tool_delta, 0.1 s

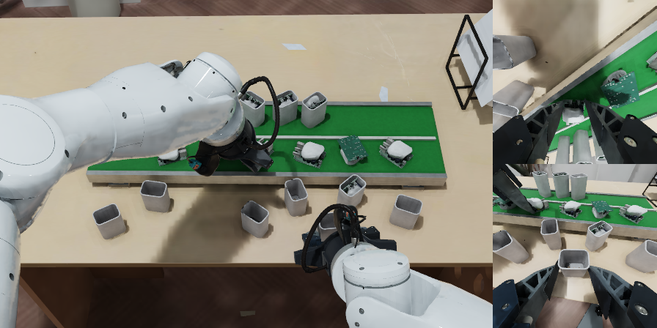R 121 835 446, -7 69 72, 99 0 10, 42. L -13 815 578, 22 94 26, -75 0 66, 34. Camera 869, -2 82 57, 100 2 0

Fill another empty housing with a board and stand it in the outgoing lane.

R503500496500500500458 L498500493500500500466
